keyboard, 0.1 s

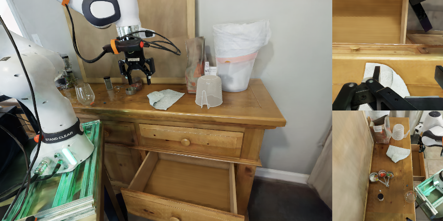R -130 206 649, 0 100 2, -96 0 28, 79. Camera 355, -5 47 88, 100 10 0

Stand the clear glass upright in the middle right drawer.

> a8 r1 w10
